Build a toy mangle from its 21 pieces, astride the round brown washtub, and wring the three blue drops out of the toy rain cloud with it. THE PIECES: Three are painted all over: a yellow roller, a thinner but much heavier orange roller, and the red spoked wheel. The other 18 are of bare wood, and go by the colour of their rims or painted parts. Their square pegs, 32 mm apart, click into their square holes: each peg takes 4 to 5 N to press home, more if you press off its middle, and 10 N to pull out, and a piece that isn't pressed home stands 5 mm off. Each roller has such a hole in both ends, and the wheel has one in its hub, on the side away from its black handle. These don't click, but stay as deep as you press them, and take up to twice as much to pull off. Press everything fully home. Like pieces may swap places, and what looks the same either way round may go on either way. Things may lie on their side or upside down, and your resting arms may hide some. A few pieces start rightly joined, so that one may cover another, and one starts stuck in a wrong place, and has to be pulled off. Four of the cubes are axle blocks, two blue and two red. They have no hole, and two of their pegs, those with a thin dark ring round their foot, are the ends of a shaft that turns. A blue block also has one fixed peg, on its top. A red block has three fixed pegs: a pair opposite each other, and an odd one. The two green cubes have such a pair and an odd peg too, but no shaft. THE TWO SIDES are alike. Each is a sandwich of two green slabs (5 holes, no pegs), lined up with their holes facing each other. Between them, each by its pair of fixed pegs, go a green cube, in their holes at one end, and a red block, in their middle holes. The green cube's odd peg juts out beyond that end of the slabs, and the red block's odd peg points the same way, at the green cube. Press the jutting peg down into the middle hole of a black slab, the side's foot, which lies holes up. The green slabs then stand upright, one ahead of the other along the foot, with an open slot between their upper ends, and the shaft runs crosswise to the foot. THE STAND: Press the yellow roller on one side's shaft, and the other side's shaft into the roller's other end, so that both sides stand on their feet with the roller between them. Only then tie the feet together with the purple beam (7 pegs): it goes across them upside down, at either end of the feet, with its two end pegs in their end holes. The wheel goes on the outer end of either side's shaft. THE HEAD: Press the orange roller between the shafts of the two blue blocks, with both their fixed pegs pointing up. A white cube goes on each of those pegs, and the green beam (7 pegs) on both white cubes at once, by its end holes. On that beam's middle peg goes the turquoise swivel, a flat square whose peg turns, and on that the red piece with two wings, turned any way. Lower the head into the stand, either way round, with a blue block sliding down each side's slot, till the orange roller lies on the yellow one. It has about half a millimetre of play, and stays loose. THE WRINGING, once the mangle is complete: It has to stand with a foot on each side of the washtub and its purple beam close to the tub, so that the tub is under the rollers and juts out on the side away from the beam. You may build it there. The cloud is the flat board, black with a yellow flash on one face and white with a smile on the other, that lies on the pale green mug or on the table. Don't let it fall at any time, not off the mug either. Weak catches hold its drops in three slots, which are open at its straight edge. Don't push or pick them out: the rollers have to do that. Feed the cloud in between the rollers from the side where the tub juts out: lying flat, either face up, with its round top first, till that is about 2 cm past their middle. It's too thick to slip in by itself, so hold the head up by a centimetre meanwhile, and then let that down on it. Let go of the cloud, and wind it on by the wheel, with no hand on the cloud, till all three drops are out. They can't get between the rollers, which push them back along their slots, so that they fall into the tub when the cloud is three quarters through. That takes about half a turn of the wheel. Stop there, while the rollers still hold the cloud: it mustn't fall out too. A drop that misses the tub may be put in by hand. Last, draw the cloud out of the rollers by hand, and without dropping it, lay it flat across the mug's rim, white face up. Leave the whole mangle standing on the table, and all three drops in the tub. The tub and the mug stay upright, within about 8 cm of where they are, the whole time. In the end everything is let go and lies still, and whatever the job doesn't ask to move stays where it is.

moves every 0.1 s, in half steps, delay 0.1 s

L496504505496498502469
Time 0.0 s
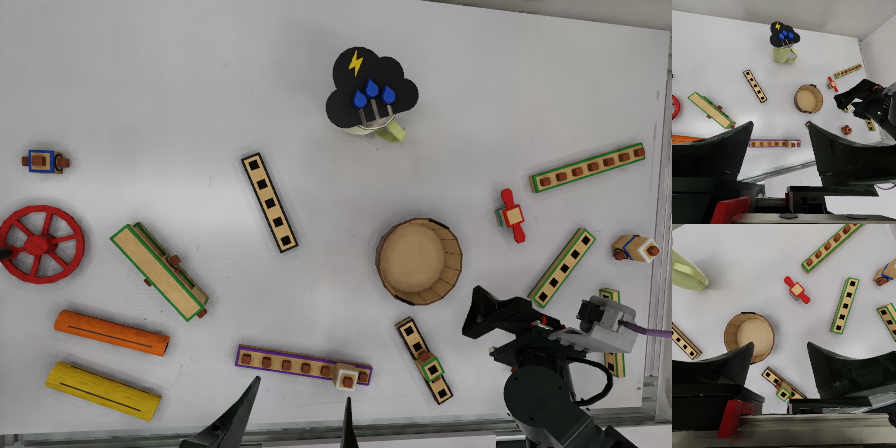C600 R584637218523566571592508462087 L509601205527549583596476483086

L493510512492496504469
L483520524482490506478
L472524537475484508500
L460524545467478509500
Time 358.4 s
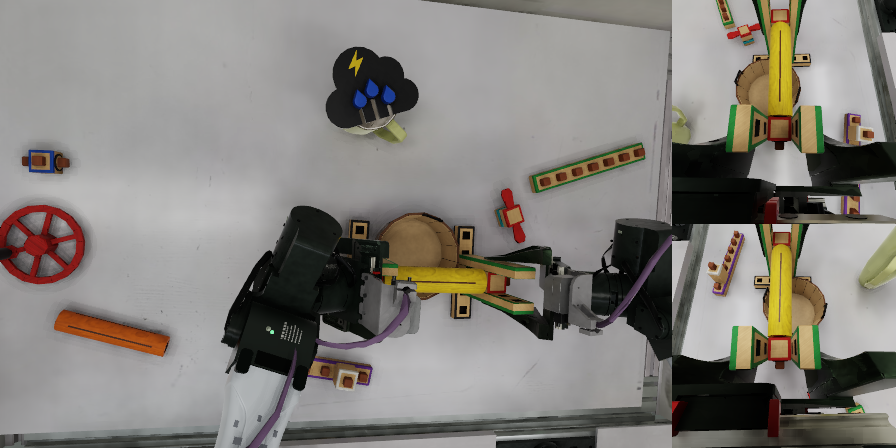C600 R582650220411546501502501600063 L540649222587548495494500400063

R492500494500498510490 L521472496505508491490
R497504495499500507490 L517476498504506493490
R498506496499500504490 L513480500504504495490
R495506493 L513480500504506495490
R499508494499500504490 L507484501503504497490
R504510495499502502490 L503488503503502500490
R508512496497502500490 L500490503500500503490
R510514498498504499490 L496492505
R510514498 L496492505
R510514498 L497494503
R510514498 L497492503
R510514498 L497492503
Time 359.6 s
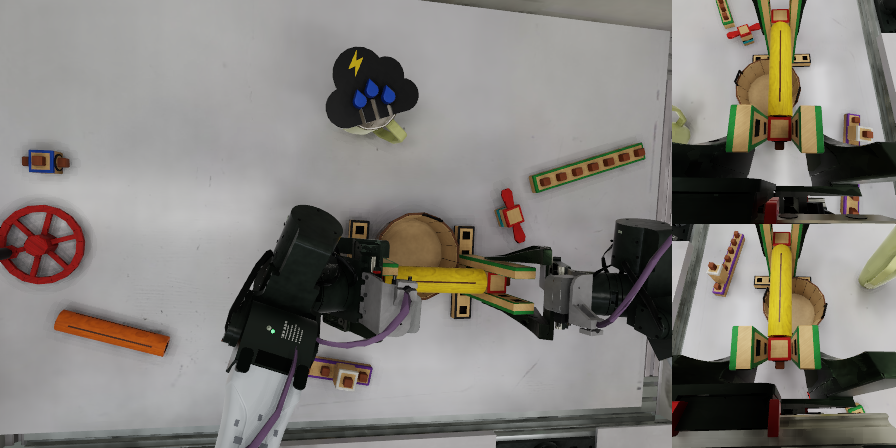C600 R582650220411545501502501600063 L540649222587548494494499400063

R510514498 L497492503
R510514498 L497492503
R510514498 L497492503
R510514498 L497494503
R510514498 L497494503
R510514498 L497498503
R510514498 L497498503
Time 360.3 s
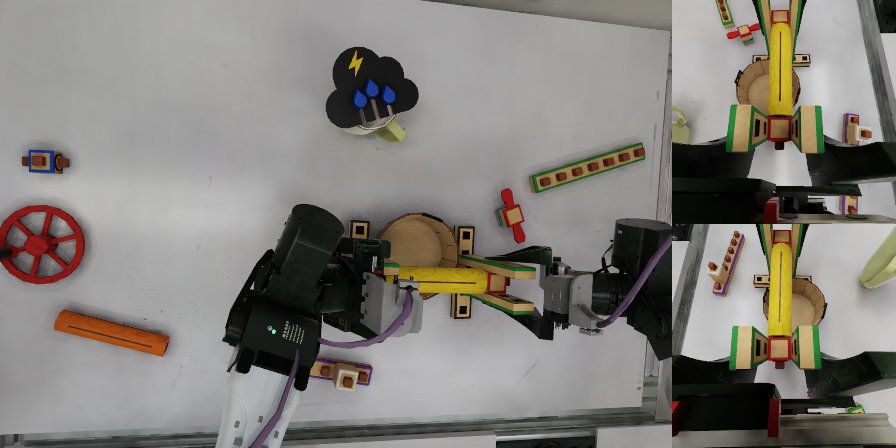C600 R582650220411545501502501600063 L540649223587549494494499400063

R510514498 L497498503
R510514498 L497498503
R510514498 L497498503
R510514498 L497498503
R510514498 L497498503
R510514498
R510514498
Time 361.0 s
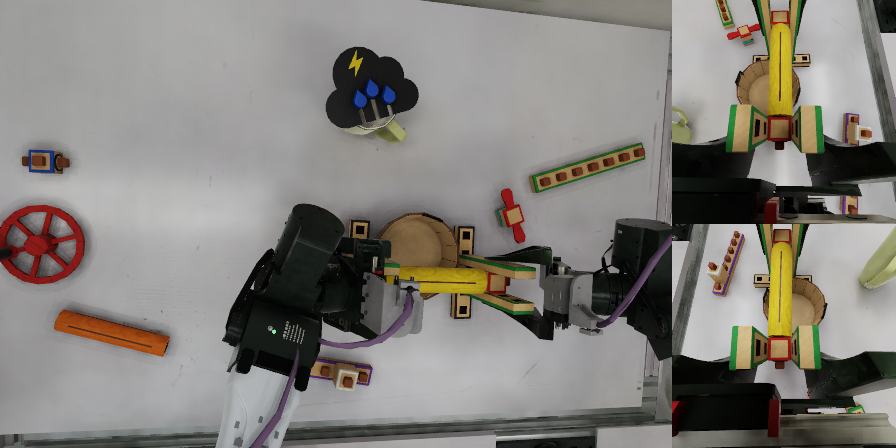C600 R582650220411545501502501600063 L540648223587549494493500400063

R510514498
R504514495 L499502502
R498512496500502497490 L497504500
R495512496 L497508500500498500490
R495510496499504494490 L498508499
R493510496499504494490 L497510497
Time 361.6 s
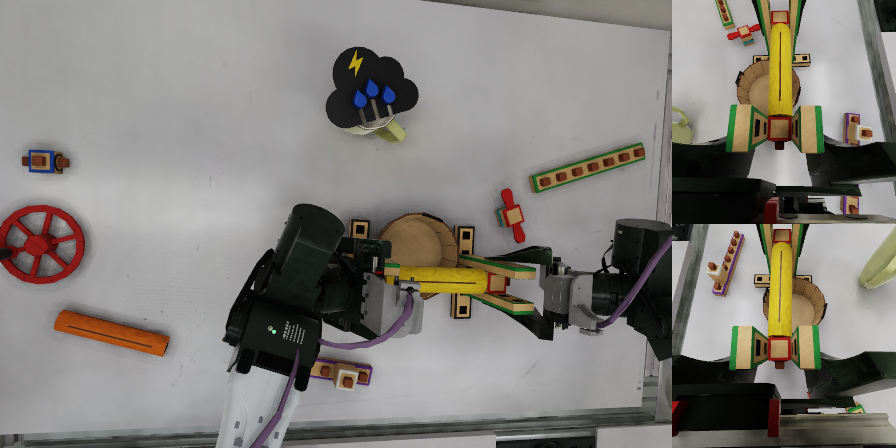C600 R582650220411545502502501600063 L540648223587549494493500400063

R493508496501504493490 L497512497
R493508499501504493490 L497512497
R493508499501504493490 L498512496
R494508498 L499512494
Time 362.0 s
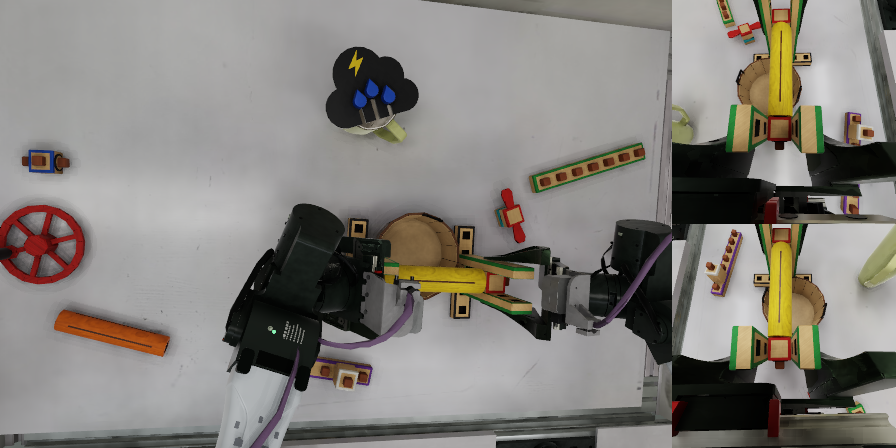C600 R582650220412547502504501600063 L540649223586550495494500400063

R495508496 L501510493
R495506496 L501510493
R497508497 L501510493
R495508496 L501510493
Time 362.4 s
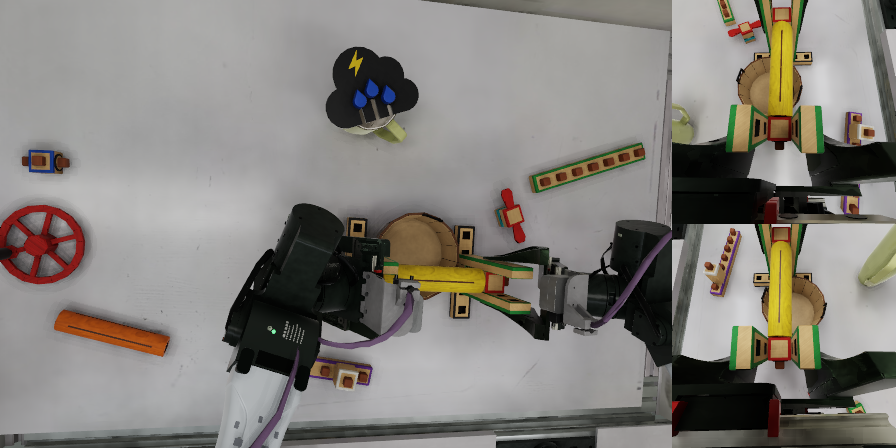C600 R582650220412548503504502600063 L540649223586550495494500400063

R495508496 L501510493
R495508496 L501510493
R497508495 L501508493
R497506495 L502504494
R497508495 L502500494
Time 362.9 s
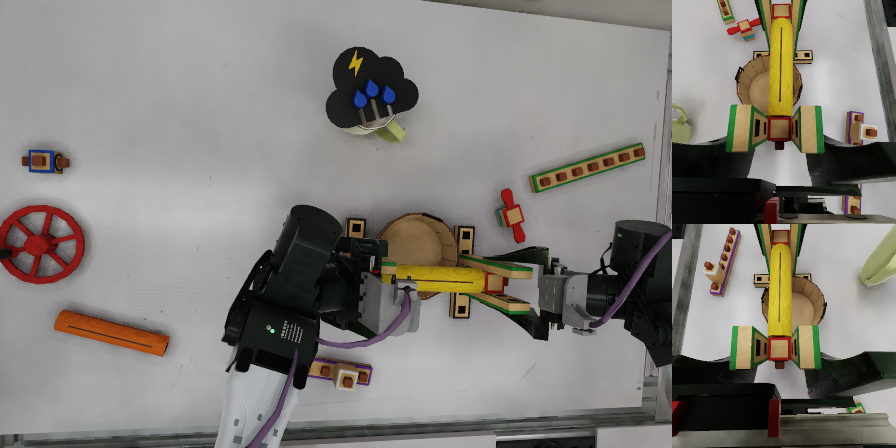C600 R582650220412548503504501600063 L539650223586550495494501400063

R498506496 L502498494
R498506496 L502500494
R498506496 L502498494
R497506497 L502498494
R497506497 L502498494
R497506497 L502498494
R497506497 L502498494
R497506497 L502498494
R497506497 L502498494
R497506497 L501498496
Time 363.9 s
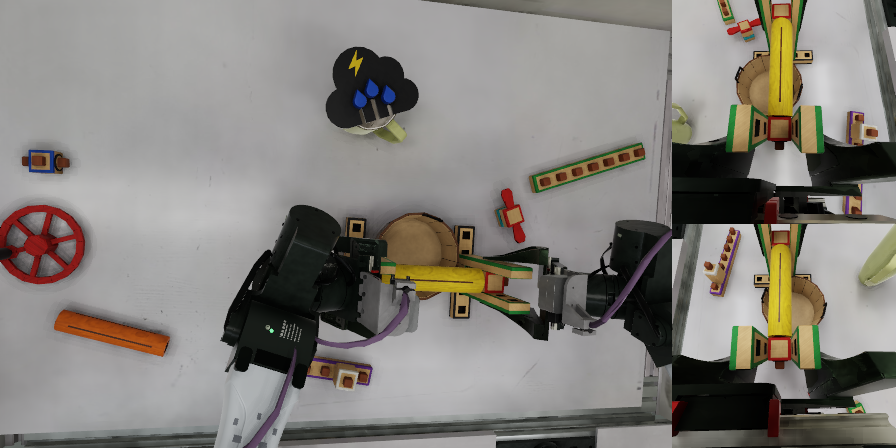C600 R582650220412548503504502600063 L539650223587550495494501400063

R497506497 L501498496
R497506497
R497506497501502498514 L501498496497500500514
R497506497501502498512 L501498496497500500511
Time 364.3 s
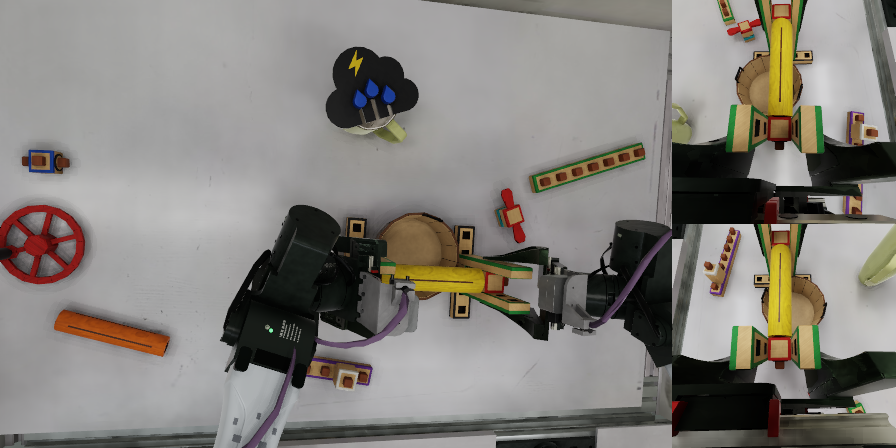C600 R582651220412548503504502600064 L539650223587550495494501400063

R497506497501500498510 L500498497497498500509
R482478503508496512500 L497502497
R474460507513494519500 L494504498496496505500
R470454509515494523500 L494506495495496506500
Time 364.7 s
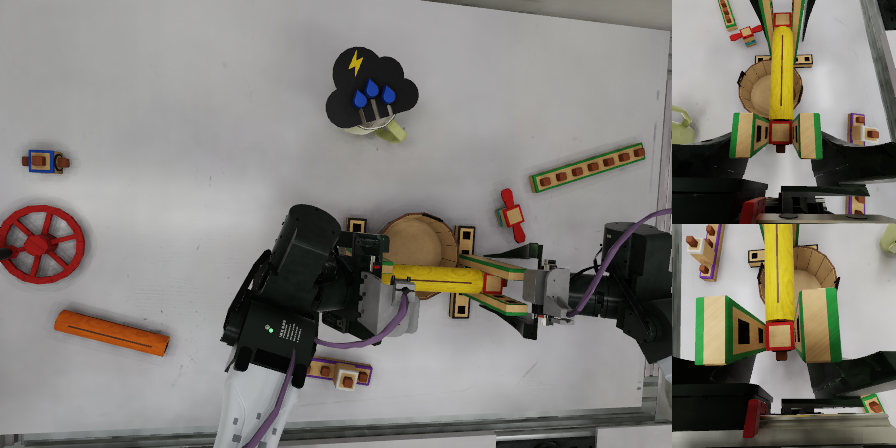C600 R585658219419558503508507599075 L540649223588548495493502400074

R470452509514494524507 L492506494493498505508
R468452507514494524507 L492506494493498505508
R468452507514492524506 L492508494495498506506
R467452506514492524500 L492508494495496506500
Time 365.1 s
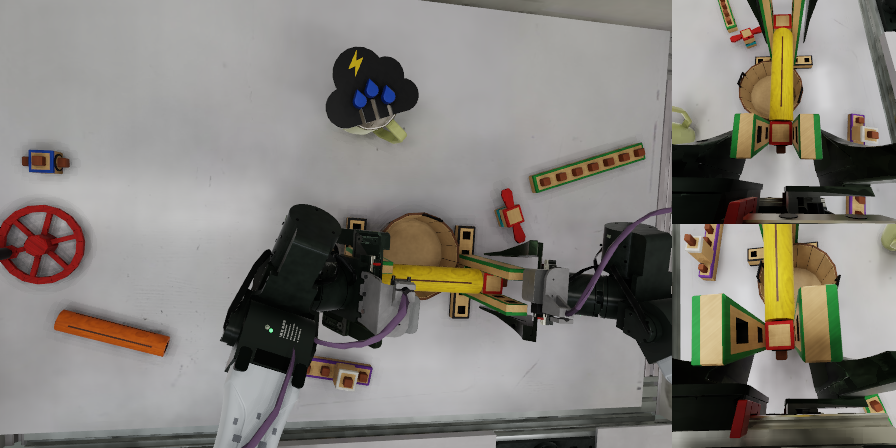C600 R586658219419559503509508599081 L540649223588547495493502400081

R468452507515492525500 L492508494495496506500
R467450509517492524500 L491508495495496506500
R467450509517492524500 L491508495495496506500
R465452508515492525500 L491506495495496506500
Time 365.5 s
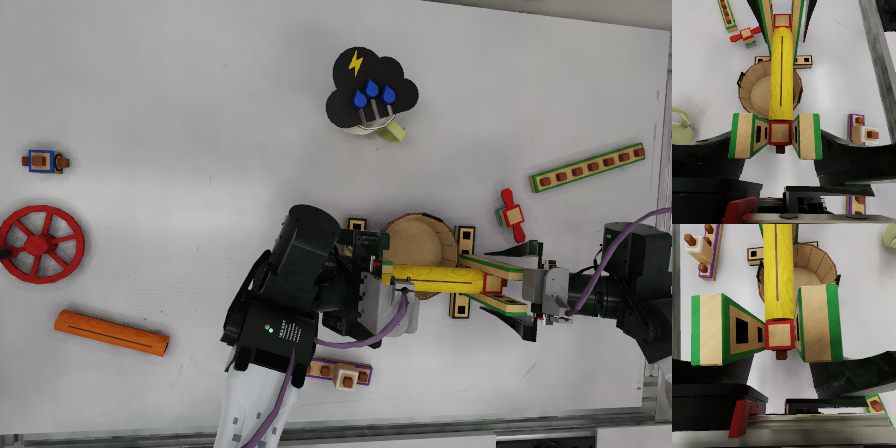C600 R586658218419559503509508599082 L540649223588547495493502400081

R477446509515492525500 L484502495495496506500
R487442510515494525500 L478500495495498506500
R505432509515494525500 L461490494495498506500
R524422515518494525500 L444482493495498506500
R532400518521492525500 L426470499496496507500
R529382521524490527500 L421456502499498507500
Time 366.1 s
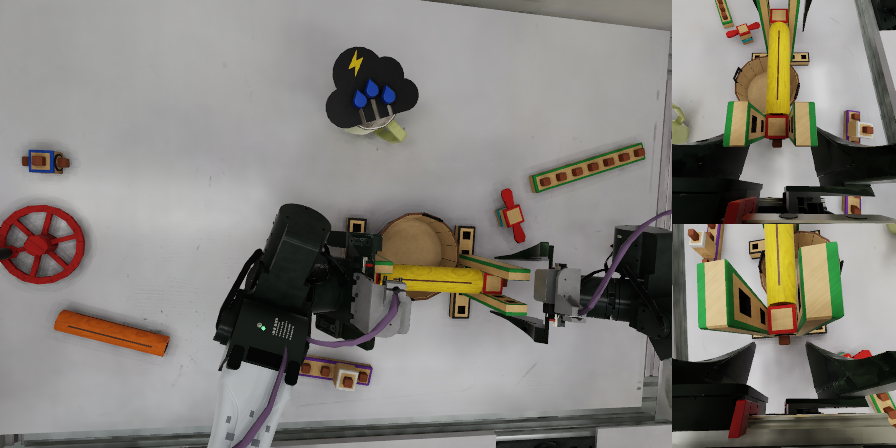C600 R592657217420560502511511599082 L537650222588547494493499400081

R513378516524488527500 L433436502502500507474
R501384508521490528500 L447426498504502508474
R486400507520492526500 L466418485501506511481
R480410509518492528500 L478412474499508514500
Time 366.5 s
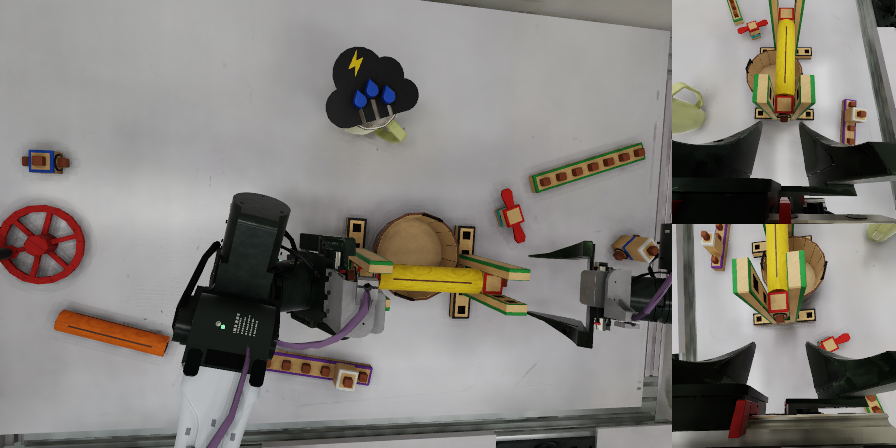C600 R599648218420560501509509599082 L529642225587548496494502400056

R476422514521494528500 L484408463496508520500
R476428519522496526500 L487408450495508525500
R474434522524498527500 L487434450495506525500
R471436526525498526500 L486446435495506532500
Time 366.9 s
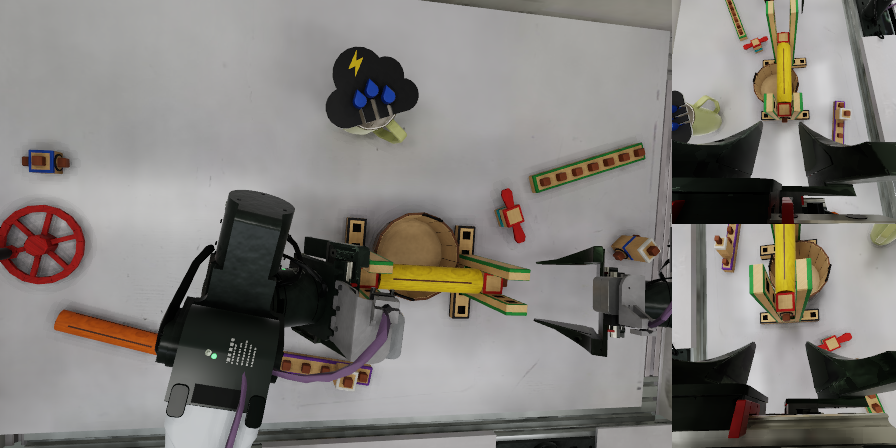C600 R600645216419559498506512599082 L529628224586550494490504401055

R472436528525500526500 L487456425494504536500
R472438531527500527500 L487454422495504540500
R472438531527500527500 L485464410499504543500
R472438531527500527500 L482478402499502548500
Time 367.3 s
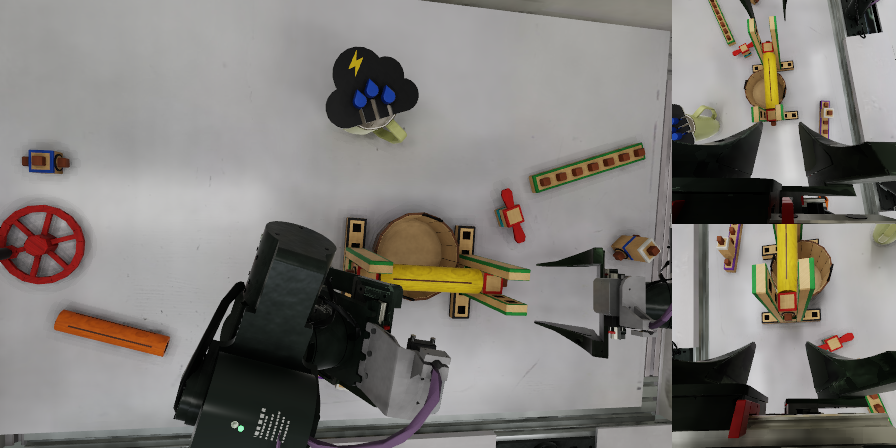C600 R600645216419559498506512599082 L532619216581557489484504401055

R470438530527500527500 L476496397498500550500
R470438530527500527500 L472528402497498552500
R470438530527500527500 L464558411497494552500
R470438530527500527500 L460566436496492546500
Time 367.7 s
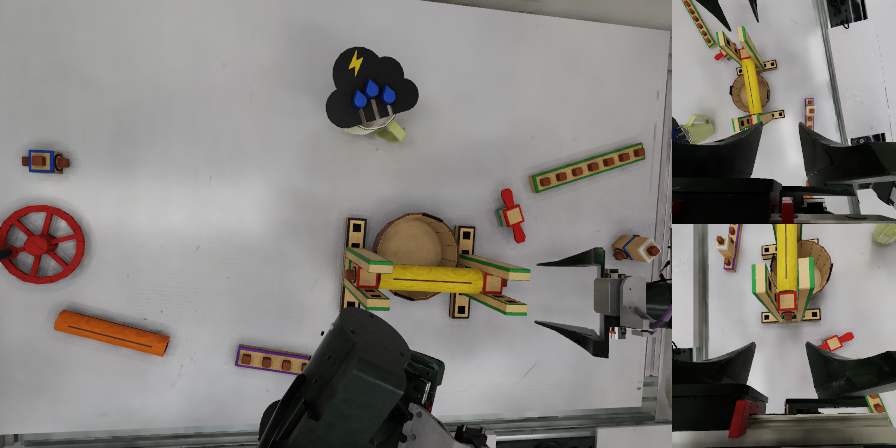C600 R600645216419559498506512599082 L535616200572568485476504403055

R470438530527500527500 L463572457503490541500
R470438530525500526500 L466572472508490535500
R472442528524500525500 L468560482509490530500
R475448521519500524500 L471562482510492526500
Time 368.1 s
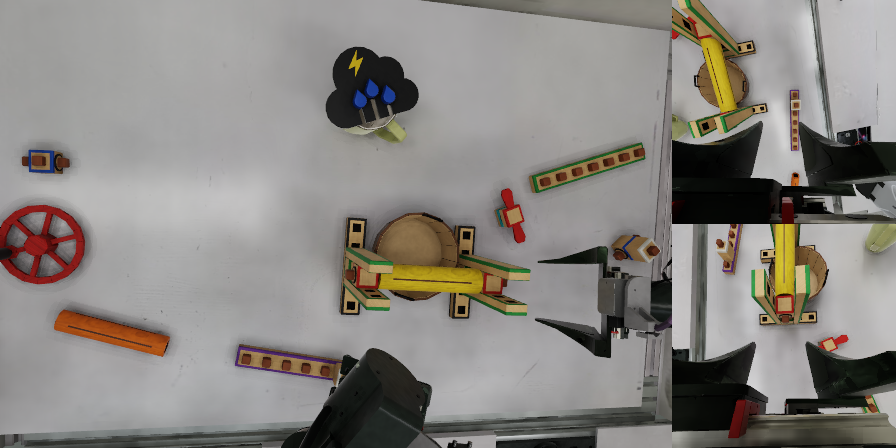C600 R600643218418558500506509599082 L533626190562577483475498403055

R476456514516500521500 L473566486511492524500
R477458512515500520500 L470562489509490523500
R477458512512502520500 L472566490509490523500
R477458512512502520500 L478570492512492520500
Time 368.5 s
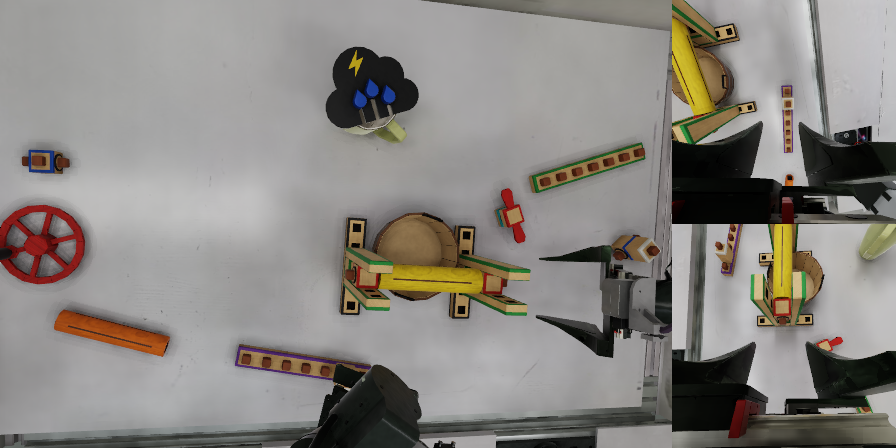C600 R600642218418557500505506600082 L532636184557581483475497403055

R477458512512502520500 L477564494510492519500
R478460511512502520500 L478562495510492519500
R478460511512502520500 L483552504513492516500
R478460511510502519500 L482552503511492515500
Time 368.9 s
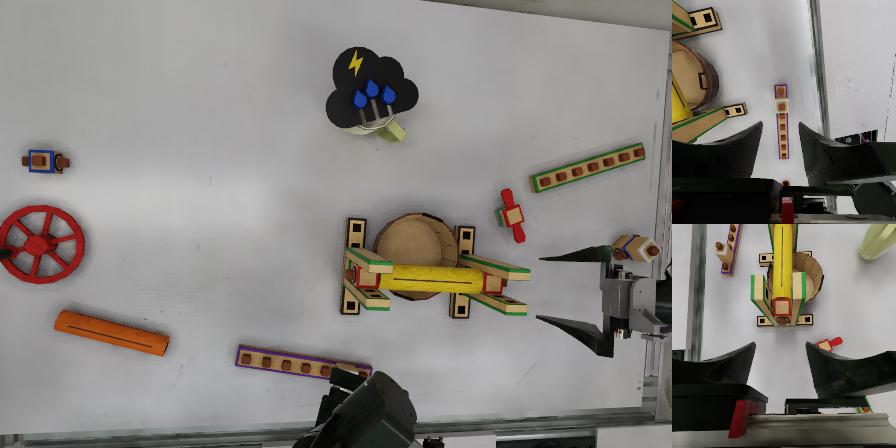C600 R600642218418557500505506600082 L532645180554583483475497403055

R478460511510502519500 L481540505511492515500
R478460511512502517500 L484532510510492513500
R478460511512502517500 L489528514511492512500
R478460511510502519500 L487528513508492512500
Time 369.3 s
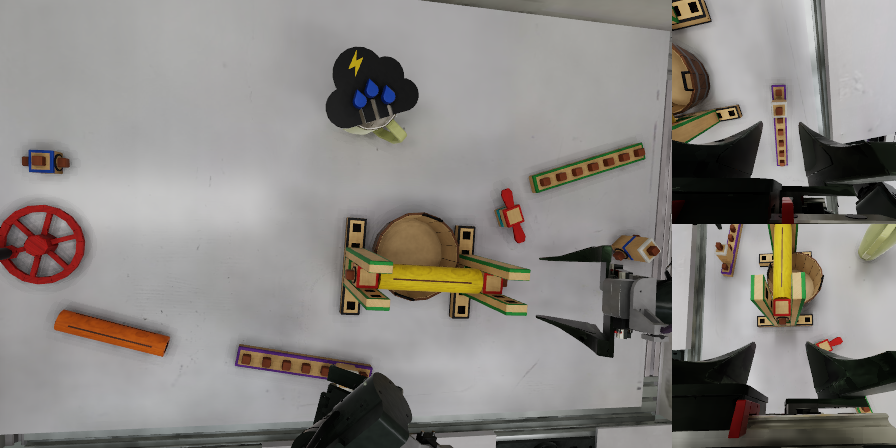C600 R600642218417556501505506600082 L532651179553583484475498403055

R478460511510502519500 L485530511507492514500
R478460511510502519500 L483524512507492514500
R478460511510502519500 L483526512506492515500
R477460509510502519500 L484528510506492515500
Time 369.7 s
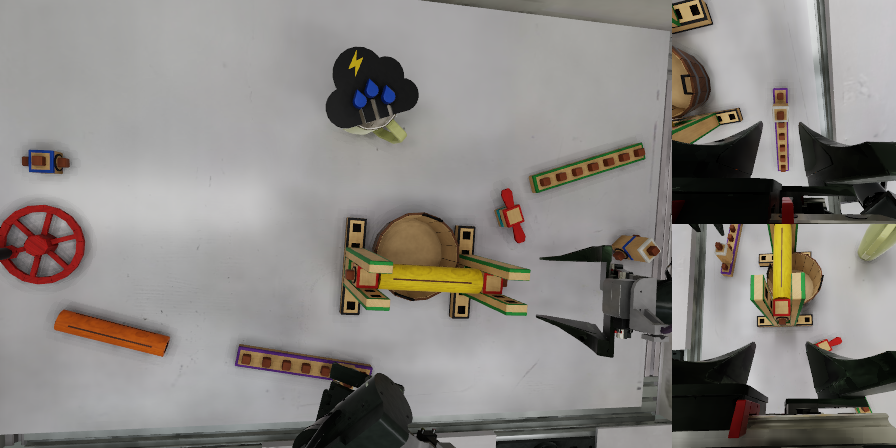C600 R600642219417556501505506600082 L533653179554583486476499403055

R478460511510502519500 L482528509504492517500
R480462509512502517500 L480528509504492517500
R480466509510502516500 L478526511503492518500
R481468508509502515500 L477524509503492518500
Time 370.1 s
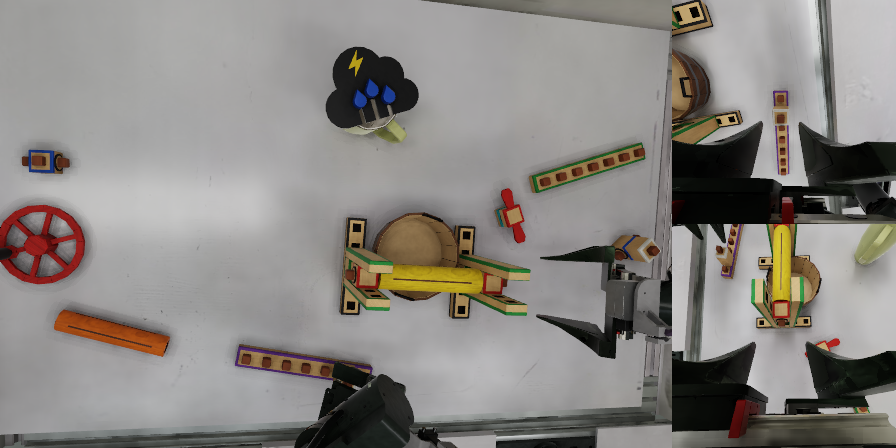C600 R599641219417555502505504600082 L534655179555582486476500403055

R482470506507502516500 L477522509503494518500
R481472505506500515500 L477520509503494518500
R481474505506500515500 L474520510503494518500
R481474505506502515500 L474518510504494517500
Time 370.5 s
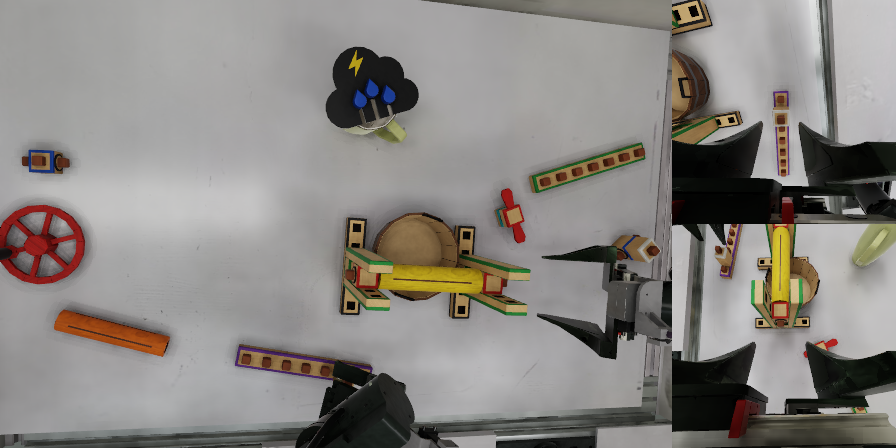C600 R599640219417555502505503600082 L535655179555583486476500403055

R481474505504502517500 L474518510504494517500
R481474505504502517500 L474518510504494517500
R482474503504500517500 L474518510504494517500
R482474503506500515500 L474516510504494517500
R482474503504500514500 L475516508504494517500
R482474503503502515500 L475516508504494517500
R482474503503502515500 L474518510504494517500
R482474503503502515500 L474518510503494518500
R482474503503500515500 L474518510503494518500
R482474503503500515500 L474516510503494518500
R483476502504500514500 L474516510504494517500
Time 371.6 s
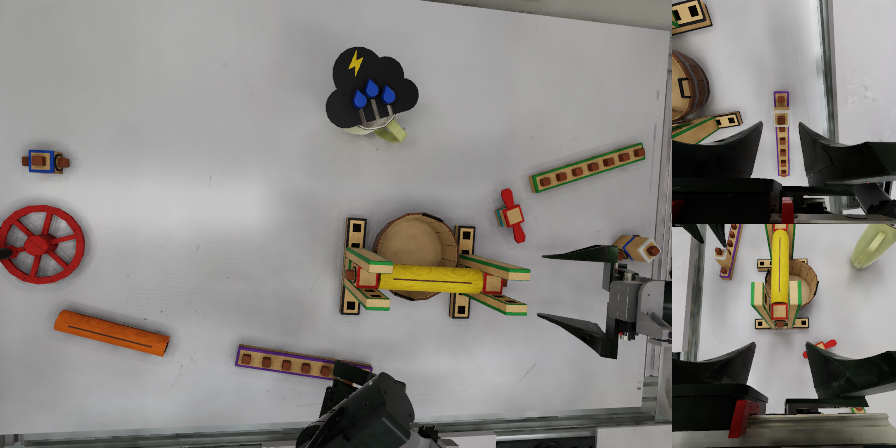C600 R599640220416554503505502600082 L535655179555582486476500403055

R484480500503502513500 L474516510504494517500
R486482499501500511500 L474516510504494517500
R486484499501500511500 L475516508504494517500
R486484499501500511500 L474516510504494517500
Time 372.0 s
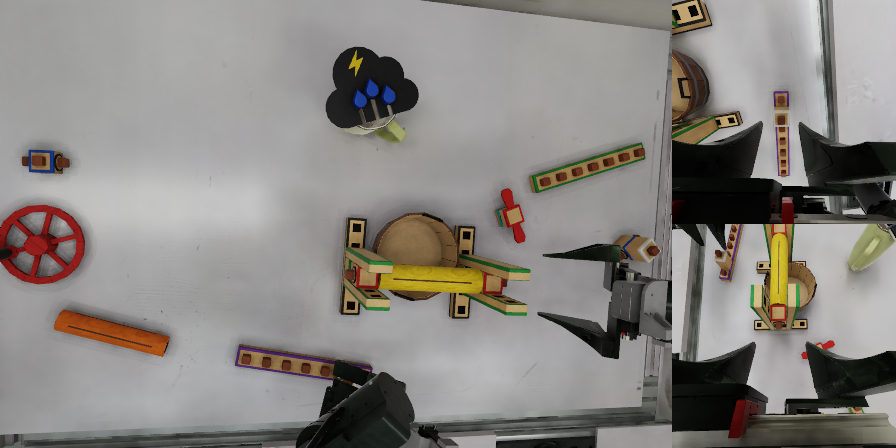C600 R599639220416554503505502600082 L535655179555583487476500403055

R486484499501500511500 L476516507503494515500
R486484499501500511500 L476514507503494515500
R486484499501500511500 L478514505503494515500
R486484499501500511500 L478514505501494514500
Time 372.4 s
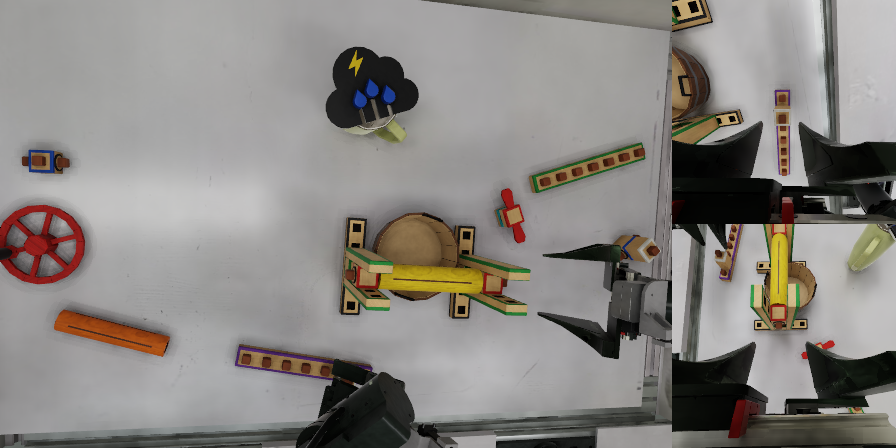C600 R599639220416554503505502600082 L534656180554583488476501403055

R486484499501500511500 L479514504501494514500
R487486497501500511500 L479514504501496514500
R490488497501500508500 L479514504501496514500
R494492498 L479514504501496514500
